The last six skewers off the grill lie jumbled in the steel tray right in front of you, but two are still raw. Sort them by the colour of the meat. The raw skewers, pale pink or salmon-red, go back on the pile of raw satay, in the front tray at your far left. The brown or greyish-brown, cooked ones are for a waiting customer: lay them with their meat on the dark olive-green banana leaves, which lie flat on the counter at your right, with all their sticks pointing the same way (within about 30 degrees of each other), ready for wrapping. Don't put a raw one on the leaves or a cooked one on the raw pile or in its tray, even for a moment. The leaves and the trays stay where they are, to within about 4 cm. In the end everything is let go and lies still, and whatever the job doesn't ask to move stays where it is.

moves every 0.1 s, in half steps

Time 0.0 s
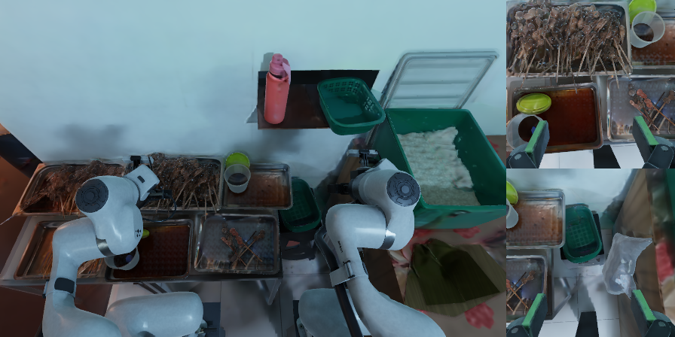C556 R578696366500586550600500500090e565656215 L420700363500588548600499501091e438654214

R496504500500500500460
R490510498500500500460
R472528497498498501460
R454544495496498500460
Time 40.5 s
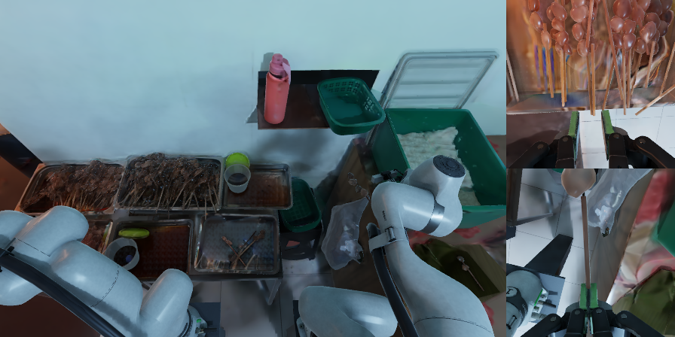C556 R612712341498600504594501533005e566644228 L288780335501600495600499502029e382653301

R646422367504502498495
R623426345
R607432330
R588446317
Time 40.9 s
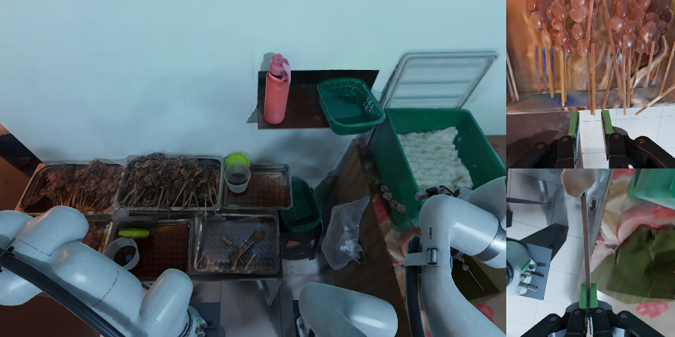C556 R631701319497600504595502531005e561649222 L288780335501600495600499502029e382653301

R576458309503500497495
R577492318
R582522328505502498495
R606568366
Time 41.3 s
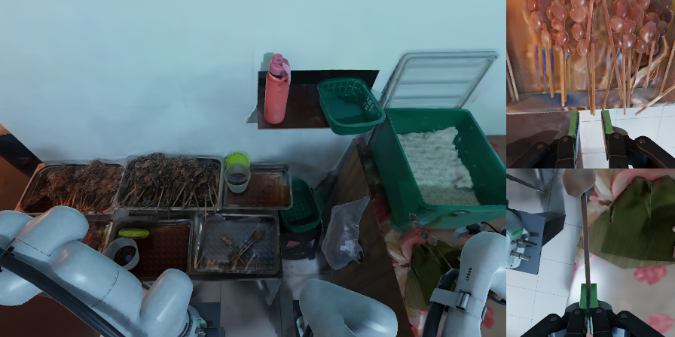C556 R643699291497600506596501529005e555657215 L288780335501600495600499502029e382653301

R625602397
R644628439
R658640470501500497495
R665646495
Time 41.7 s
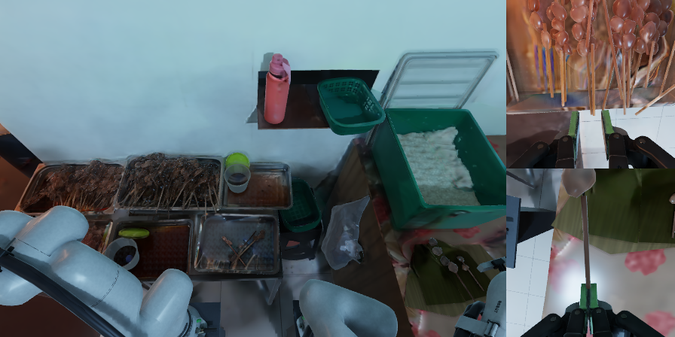C556 R661717279497599510596500528005e560660212 L288780335501600495600499502029e382653301

R670646506
R665640510494500496495
R660632508494500496495
R639616507494498496495
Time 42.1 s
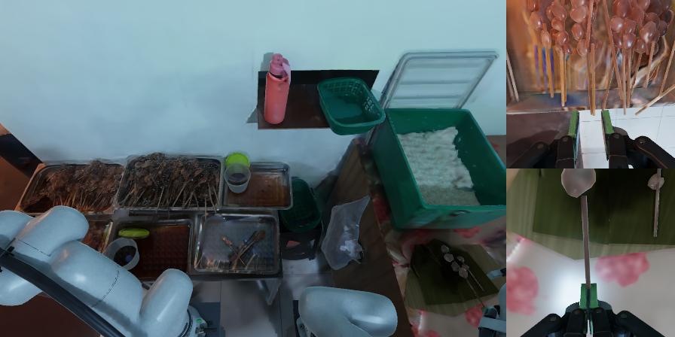C556 R682738280496599511596501527005e579658215 L288780335501600495600499502029e382653301

R621602504493498494495
R597586504493498494495
R577576505493498494495
R553566505495496494495
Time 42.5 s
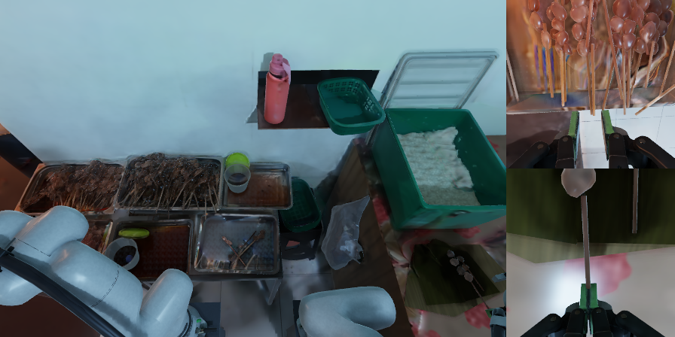C556 R694751280495599510596502526005e592659218 L288780335501600495600499502029e382653301

R536560506495496494495
R523552507497496493495
R519546509498498495495
R516534510498498495495
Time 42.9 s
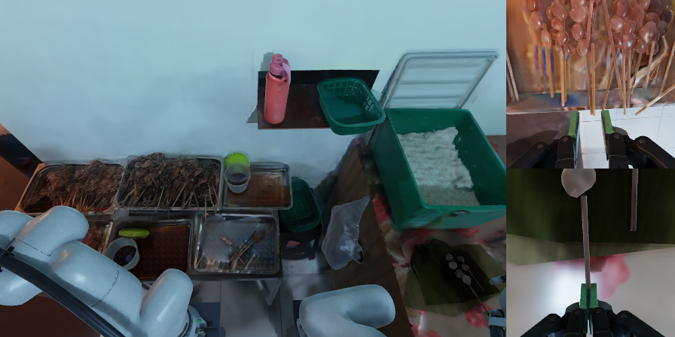C556 R696757279495599509596502527005e596661219 L288780335501600495600499502029e382653301

R513524514498498495495
R513516514499498494495
R514514516499498494495
R513514514499498494495
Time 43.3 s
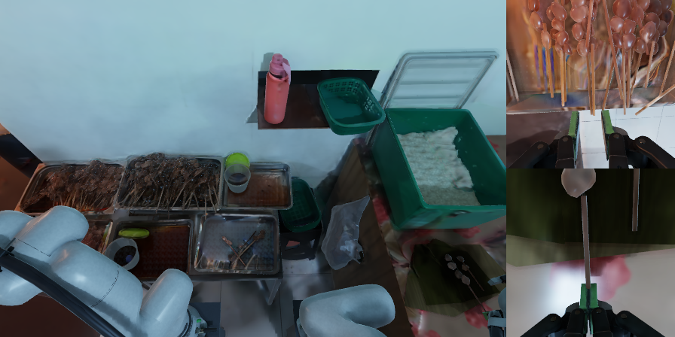C556 R696758279496600509596502527005e596661219 L288780335501600495600499502029e382653301

R513514514499498494495
R508512514
R505510511
R501506506
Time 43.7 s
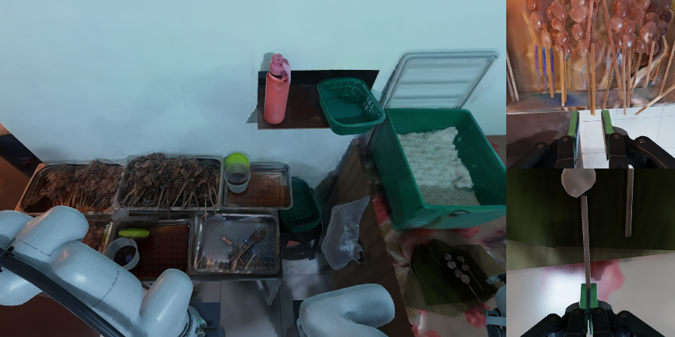C556 R698760280498600509596500528005e598661220 L288780335501600495600499502029e382653301

R497502503
R496500500
hold
hold
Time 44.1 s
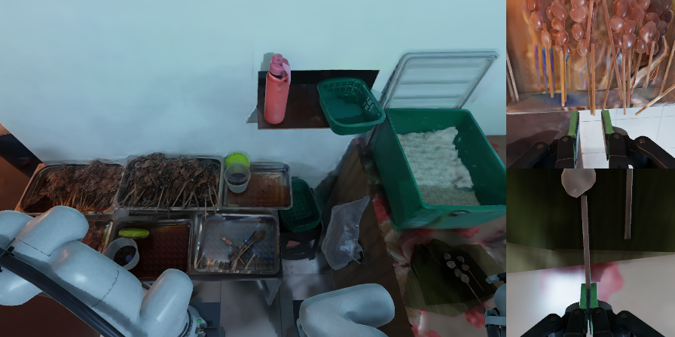C556 R698760281498600509596500528005e598661220 L288780335501600495600499502029e382653301

hold
hold
hold
hold
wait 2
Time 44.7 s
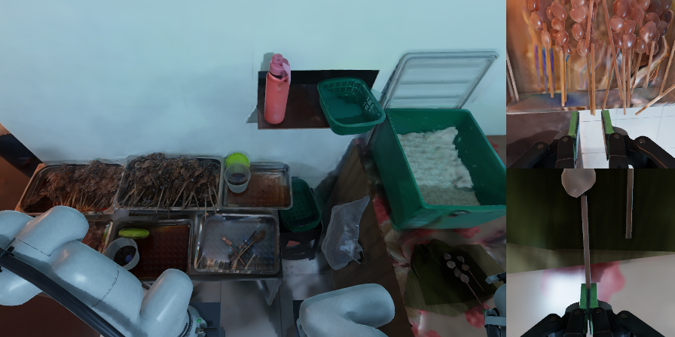C556 R698760281498600509596500527005e598661220 L288780335501600495600499502029e382653301

hold
hold
hold
hold
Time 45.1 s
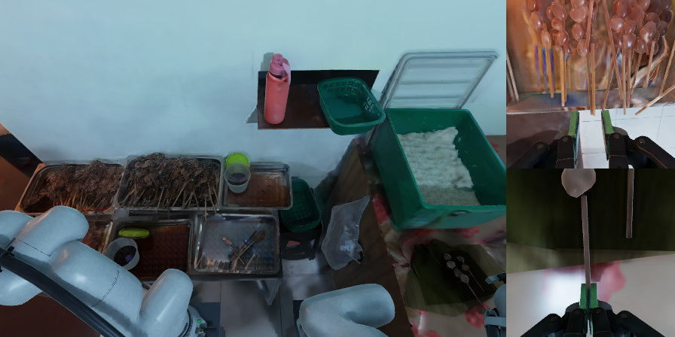C556 R698760281498600509596500527005e597661219 L288780335501600495600499502029e382653301

hold
hold
hold
R499500498498500501514
R499498498498500501511
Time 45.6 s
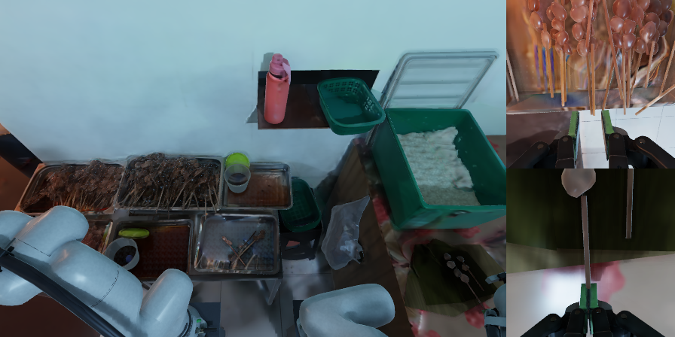C556 R698760281498600509596499527009e597661219 L288780335501600495600499502029e382653301

R499490498498500501511
R499482498
R494462501
R488446503
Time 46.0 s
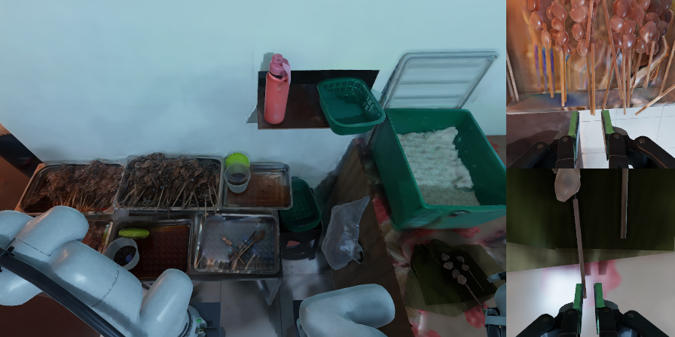C556 R698757281500600509596498528016e596661219 L288780335501600495600499502029e382653301

R456432520
R426426540498506505500
R388422562498514505500
R362420574496520506500
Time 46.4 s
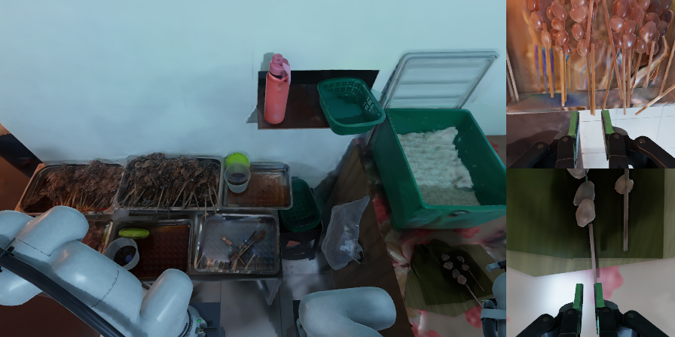C556 R690745288501600510597496525016e589657219 L288780335501600495600499502029e382653301

R345422579494524507500
R339426580494526507500
R339428580496526506500
R340426579498526505500
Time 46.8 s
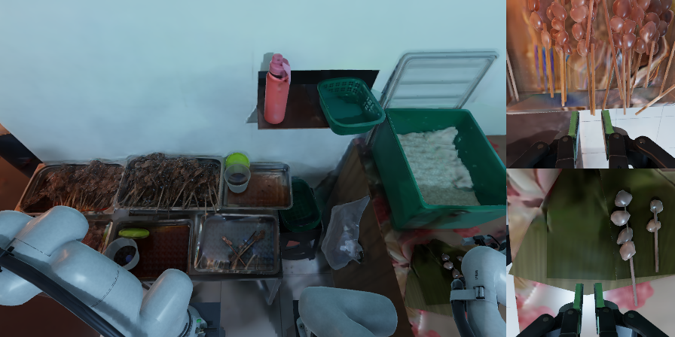C556 R668733302501600506599498514016e576651221 L288780335501600495600499502029e382653301

R341424581500526504500
R342418583502528505500
R341414586504528505500
R341412586506526504500
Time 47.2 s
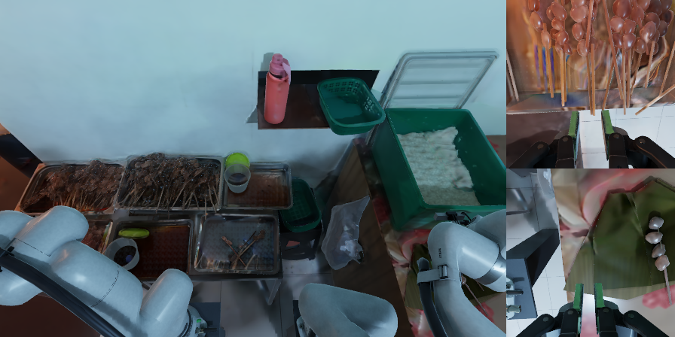C556 R645723315502600503600498501016e567649222 L288780335501600495600499502029e382653301

R342420592506526504500
R342428596506526504500
R344460602504526505500
R347490609504524505500
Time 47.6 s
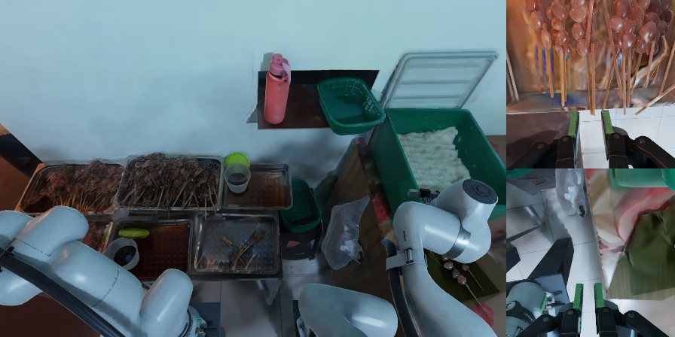C556 R623716330503600503599497487016e563648223 L288780335501600495600499502029e382653301

R350530606502524505500
R355560606504524505500
R357582596502524505500
R355594586502524505500
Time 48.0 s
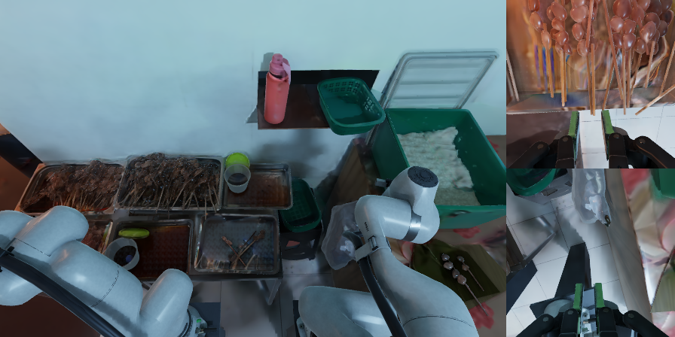C556 R602727344503600502597498475016e565643229 L288780335501600495600499502029e382653301

R351596574502524505500
R348596567503524503500
R342594559503524503500
R340592553503524503500
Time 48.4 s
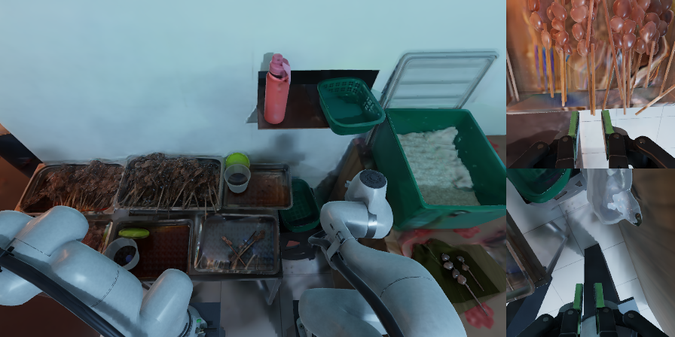C556 R581744351503600501593497464016e567637239 L288780335501600495600499502029e382653301

R335590549502524505500
R333590543502526505500
R329590540501526506500
R325590536500526504500
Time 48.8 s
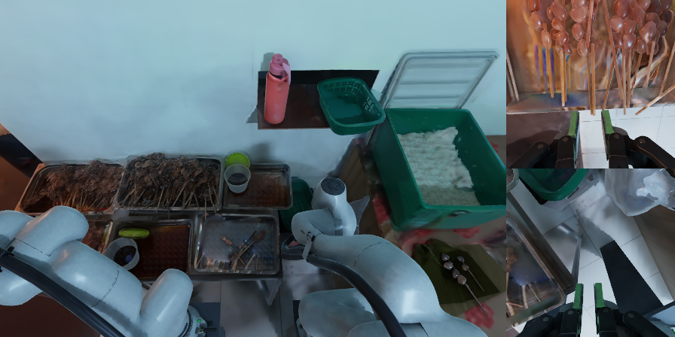C556 R559760355503600501588498452016e566631255 L288780335501600495600499502029e382653301

R323590532500524504500
R318592530500524504500
R315592527499526507500
R310592527499526507500
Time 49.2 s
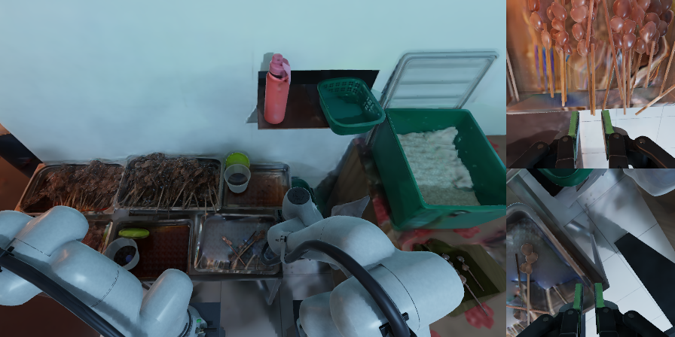C556 R537775355504600501582498442016e561628276 L288780335501600495600499502029e382653301

R307594524497526508500
R306596522497526508500
R323590521498520505500
R339584518500514504500
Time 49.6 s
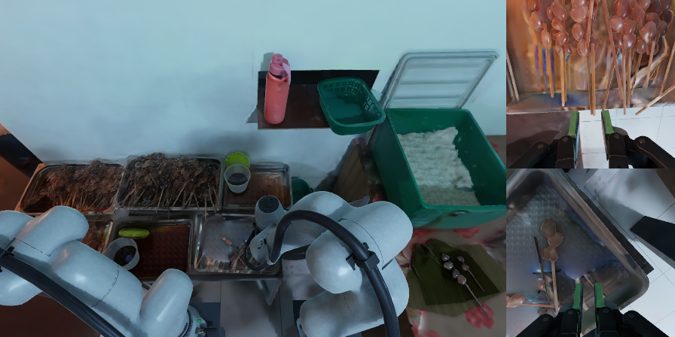C556 R513789353502600499575498433016e552632299 L288780335501600495600499502029e382653301

R368570518500508504500
R389560522
R418546528
R435538532
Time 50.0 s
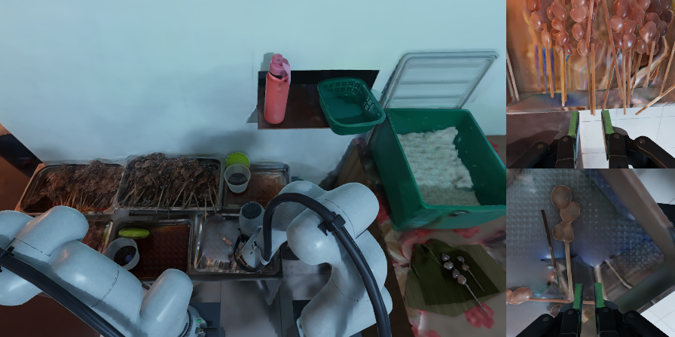C556 R500800351501600497573497432016e544639313 L288780335501600495600499502029e382653301

R454520534507500501500
R466504535507500501500
R475492536507500501500
R476484535507500501500
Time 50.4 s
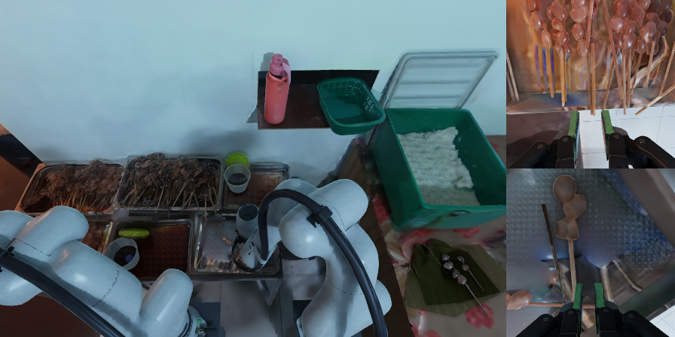C556 R498804351501600496573497432016e541642317 L288780335501600495600499502029e382653301

R478482534509500500500
R478480534509500500500
R481482526507500501500
R488486517
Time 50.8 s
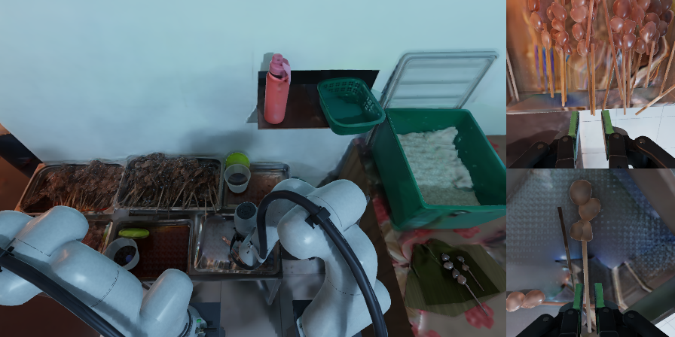C556 R495803354500600499573499431016e540642317 L288780335501600495600499502029e382653301

R497490508
R503494503
R506494499
R505494498
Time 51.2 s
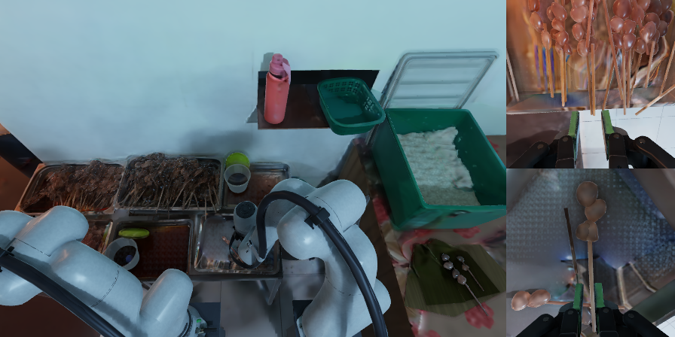C556 R494802356500600500573500431016e540642317 L288780335501600496600499502029e382653301

R505496496
R505496496
R506498493
R506500493
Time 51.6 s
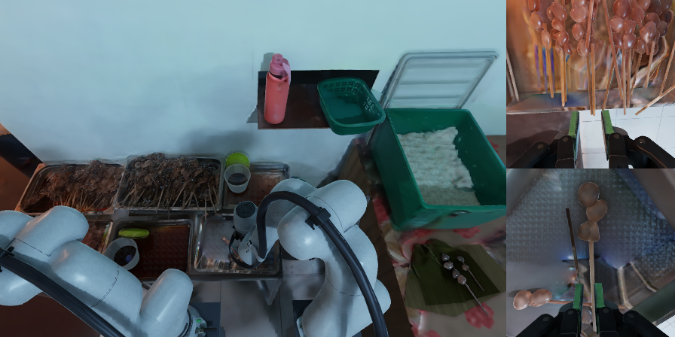C556 R494802356500600500573500431016e540641316 L288780335501600496600499502029e382653301

R506500493
R504500494
R503498497
hold
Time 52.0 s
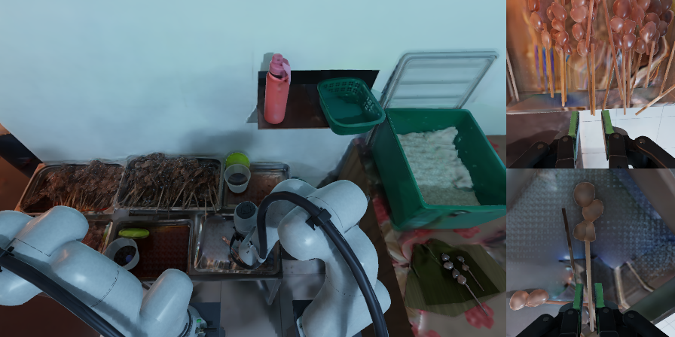C556 R495802355500600500573500431016e540641316 L288780335501600496600499502029e382653301

hold
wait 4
R508512512
R519520522
R521538526
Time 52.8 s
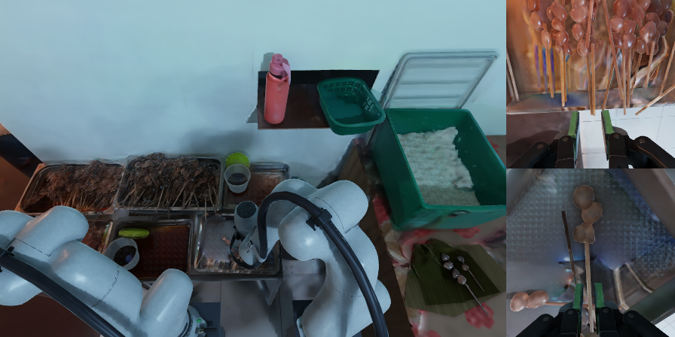C556 R496801356501600500572500431016e540641316 L288780335501600496600499502029e382653301

R521556526500496500500
R510568522
R498576519
R488572517
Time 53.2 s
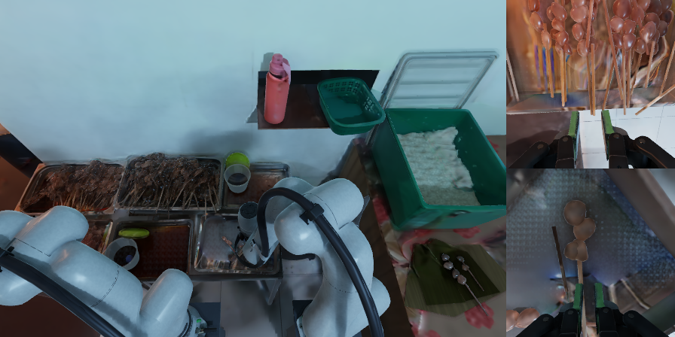C556 R500807357502600499573498431016e539644320 L288780335501600496600499502029e382653301

R485566516
R486558517
R486550517
R487540519
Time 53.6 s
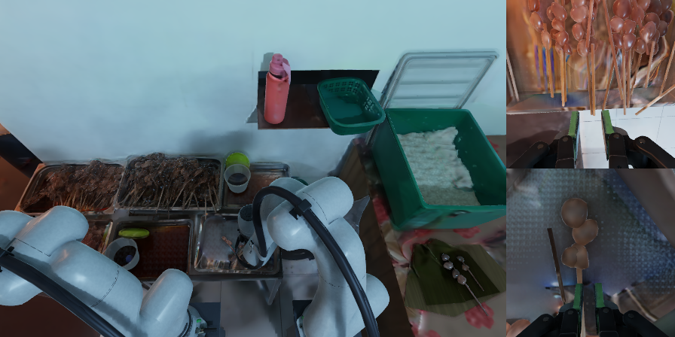C556 R500812356502600499573498432016e535648323 L288780335501600496600499502029e382653301

R489530518
R489524518
R490522518
R491522515
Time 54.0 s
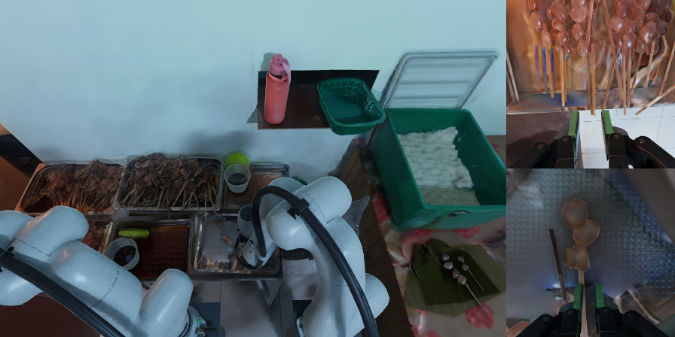C556 R499813357502600499574498432016e534649324 L288780335501600496600499502029e382653301

R491524515
R492522512
R494518507
R495510504
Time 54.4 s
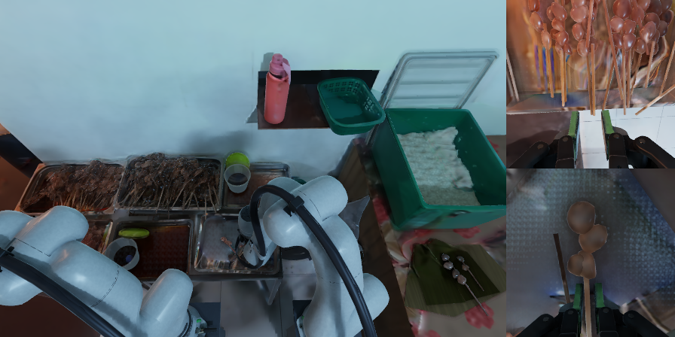C556 R499816358501600500574499432016e533651326 L288780335501600496600499502029e382653301

R496502502
R498496501
R500496500
R500496500
R500496500
R500496500
R500496500
R500496500
R500496500
R500496500
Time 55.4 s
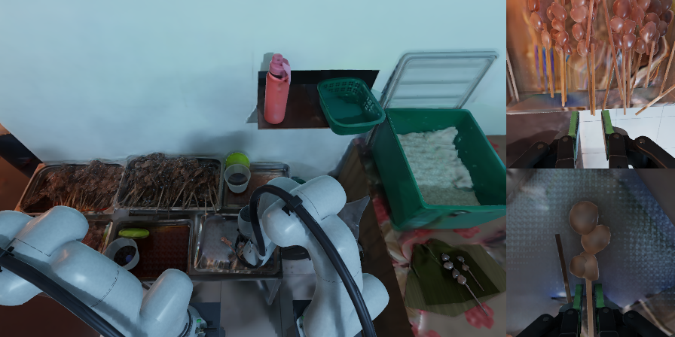C556 R498817359500600500574500432016e533652326 L288780335501600496600499502029e382653301

R502496499500500500484
R502496499500500500484
R502496499500500500486
R501496497500500500494
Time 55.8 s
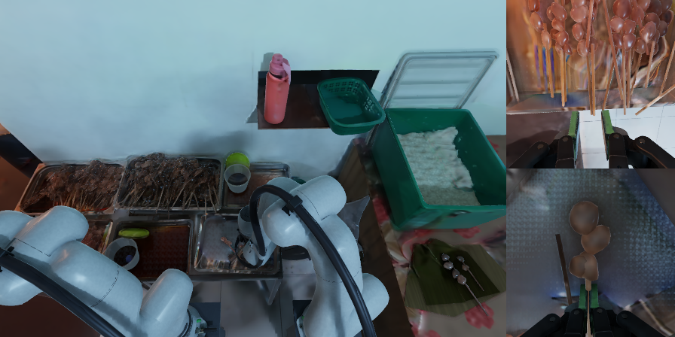C556 R498816359500600500574500432006e533652326 L288780335501600496600499502029e382653301

R501496497500500500494
R501496497500500500494
R501496497
R501496497
R503498497
R503498497
R502488495
R502476495
R502432495
R505394496
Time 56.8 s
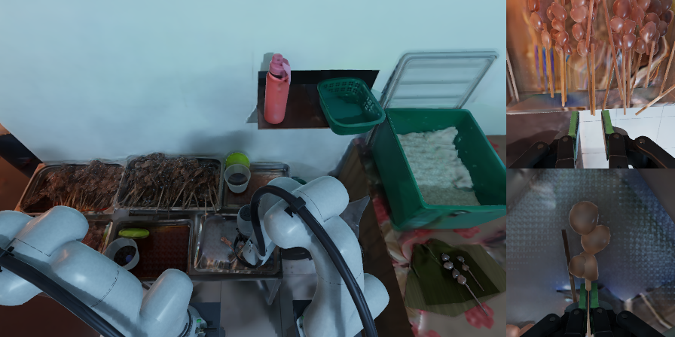C556 R497813359500600501574501433006e535649323 L288780335501600496600499502029e382653301

R509362496
R516342497
R522336495
R523338492
